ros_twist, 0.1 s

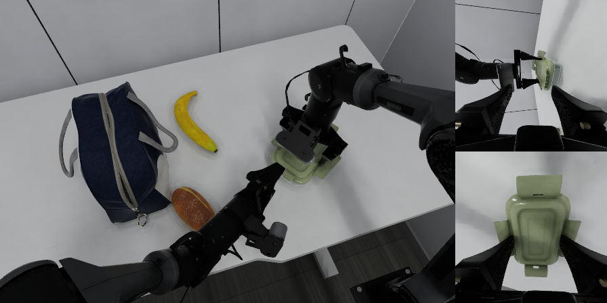R 333 -280 64, -1 0 -100, 87 50 -1, 84. L 260 -167 105, 50 -85 -14, -7 13 -99, 77. Camera 30 -6 671, 49 -15 -86, -29 -96 0

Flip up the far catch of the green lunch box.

right_twist: {linear: {x: 0.034, y: -0.006, z: 0.052}, angular: {x: 0.00, y: -0.09, z: 0.00}}
right_gripper: {position: 0.077}
left_twist: {linear: {x: -0.003, y: -0.003, z: -0.002}, angular: {x: 0.00, y: 0.00, z: 0.00}}
left_gripper: {position: 0.076}
